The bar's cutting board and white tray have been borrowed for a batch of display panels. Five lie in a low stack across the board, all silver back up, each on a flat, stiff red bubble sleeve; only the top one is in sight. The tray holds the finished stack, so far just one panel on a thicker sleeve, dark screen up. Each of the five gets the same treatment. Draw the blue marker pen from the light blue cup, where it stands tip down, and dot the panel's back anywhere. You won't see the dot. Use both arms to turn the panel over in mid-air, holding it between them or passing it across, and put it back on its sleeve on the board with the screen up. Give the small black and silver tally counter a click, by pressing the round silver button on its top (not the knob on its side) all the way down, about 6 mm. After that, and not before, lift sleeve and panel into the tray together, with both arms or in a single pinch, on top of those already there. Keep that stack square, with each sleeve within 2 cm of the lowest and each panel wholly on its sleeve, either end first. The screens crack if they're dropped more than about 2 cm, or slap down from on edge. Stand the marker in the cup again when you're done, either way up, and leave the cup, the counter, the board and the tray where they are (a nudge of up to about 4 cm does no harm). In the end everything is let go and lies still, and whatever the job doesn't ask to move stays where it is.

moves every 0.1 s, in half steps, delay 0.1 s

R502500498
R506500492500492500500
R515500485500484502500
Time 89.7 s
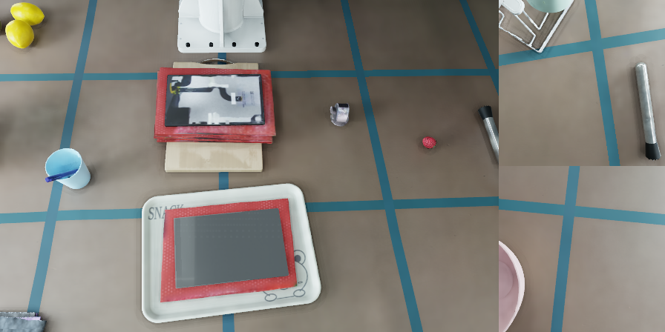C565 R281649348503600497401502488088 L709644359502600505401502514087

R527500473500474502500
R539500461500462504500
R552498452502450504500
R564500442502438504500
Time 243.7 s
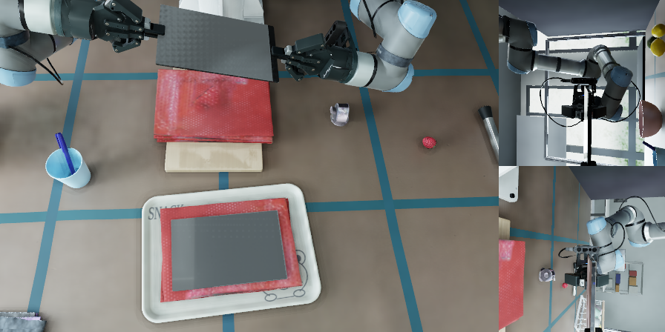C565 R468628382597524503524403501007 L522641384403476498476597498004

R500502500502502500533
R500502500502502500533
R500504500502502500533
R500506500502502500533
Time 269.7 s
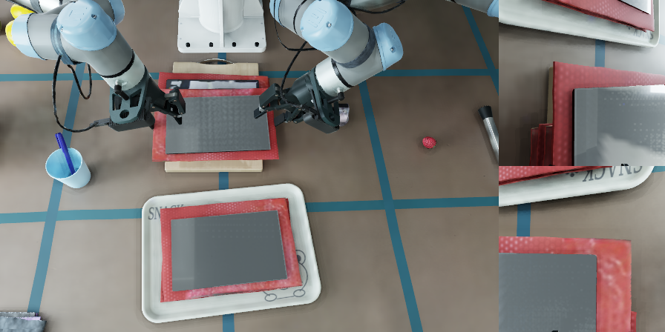C565 R463681361525597501403525496066 L520677364436577497423436496061

R508498452 L502500452500498502500
R510498452 L502500454
R510498452 L502500454
R510500452500498500500 L502500454
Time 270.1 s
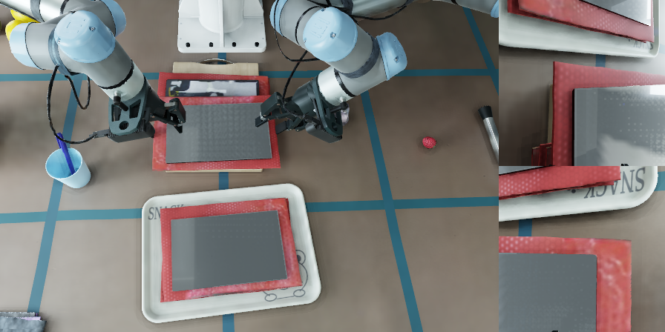C565 R464681355526597501403526496066 L521677358436577497423436496061

R510500452 L502500454
R510500452 L502498454
R508498452 L502498454
R508498452 L502498454500498500500
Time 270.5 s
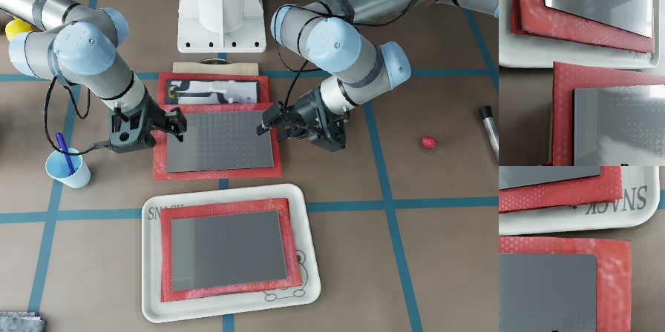C565 R464681349525597501403525495066 L522677353436577497424436495061

R508498450500498498500 L502498454
R510498450 L502500452
R510500450 L504500452
R510500452 L504500452
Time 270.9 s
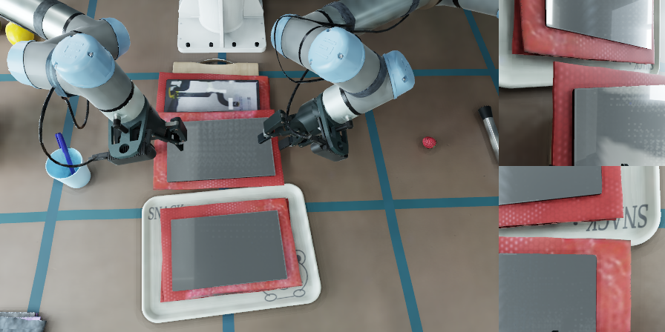C565 R465681343526597501403526495066 L522677347436577496423436495061

R510500452500496500500 L502500454
R508498452 L502500454
R508498452 L502498454
R508498452 L502498454
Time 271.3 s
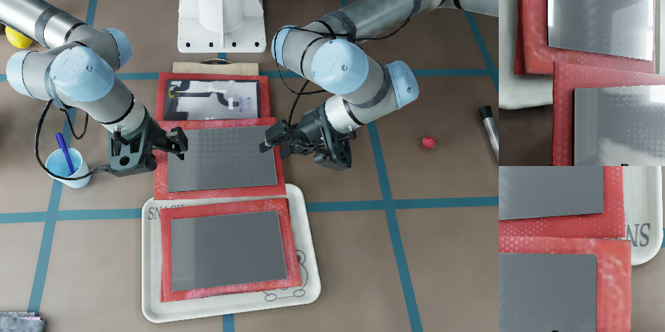C565 R466681337526597502404526494066 L523678342436577496423436494061

R508500452 L502498454498498500500
R510500452 L502500454
R510500452 L504500452
R510500452 L504500452
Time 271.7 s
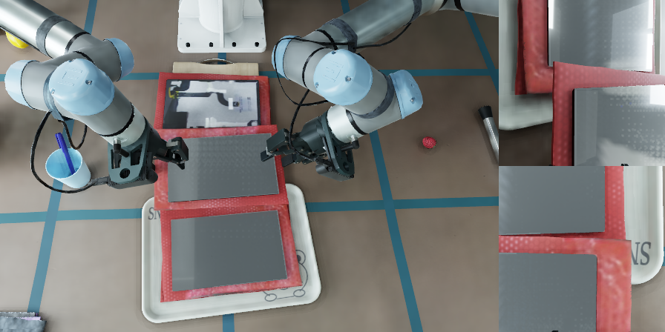C565 R466681332525597502403525494066 L524678336436577495423436494061

R510500450 L504500452
R508500450 L502502454
R508502450500498498500 L502502454
R508502452 L502504454
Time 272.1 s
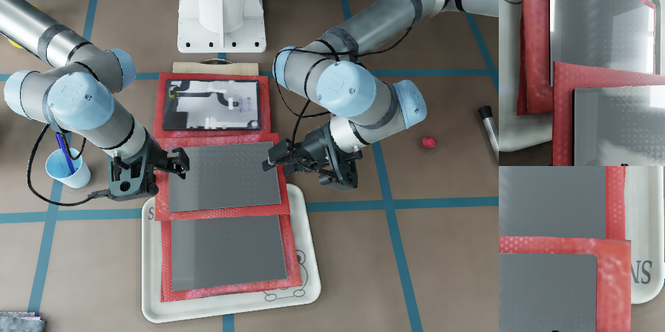C565 R467681326525597502403525494066 L524678331436577495423436494061

R510504452 L502504454
R510504452 L504504454
R510504452 L504504454500498502500
R510504452500498500500 L504504454
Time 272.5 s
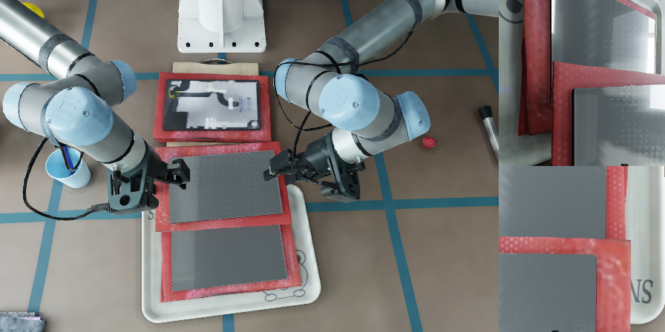C565 R468682320526597502404526493066 L525678326436577495423436494061

R510504452 L502504452
R508504452 L502506452
R508506450 L502506452
R508506452500496498500 L502506454
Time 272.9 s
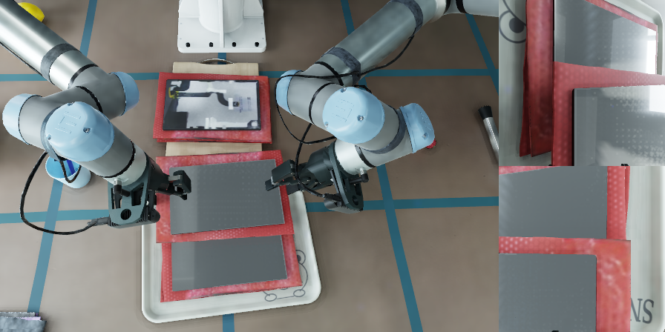C565 R468682314525597502404525493066 L526679320436577494424436493061

R510506452 L504504454
R510504452 L504504454
R510504452 L504504452
R510504452 L504504454500498500500
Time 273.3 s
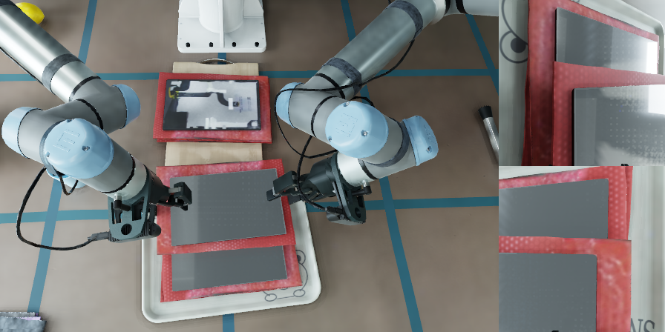C565 R469683309526597503404526492066 L526680315436577494424436493061

R510504452 L502504454
R510504452 L502506454
R508504452 L502506454
R510504452 L502506454
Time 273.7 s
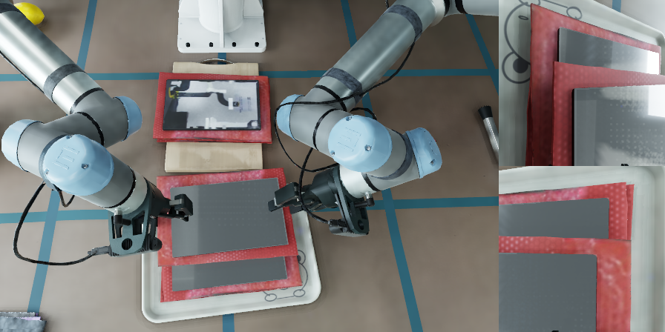C565 R470684303526597503404526491066 L527681309436577494424436492061

R510504452 L504504454
R510504452500498500500 L504504454
R510504452 L504504454
R510504452 L502504454
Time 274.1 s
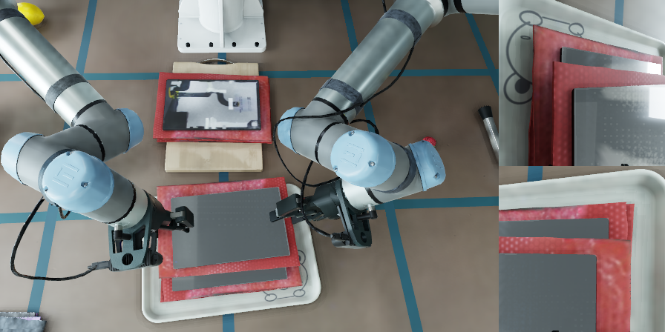C565 R471685297526597503404526491066 L528682304436577494424436492061

R508506452 L502506454500498500500
R508508454 L502506454
R507516464 L501516464
R507524474 L501524474
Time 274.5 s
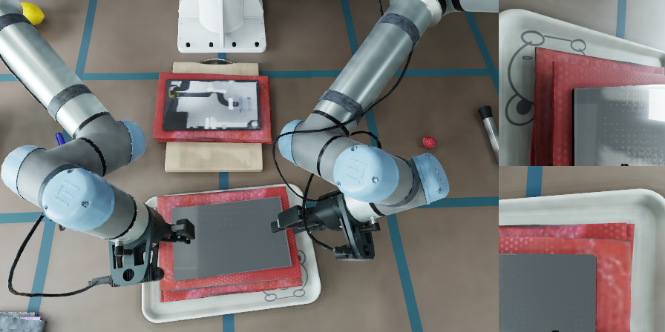C565 R471686292525597503404526491066 L528683298436577493424436491061

R507526484 L501526484
R504524490 L498524490
R504518496 L498518494
R504514500 L496514498
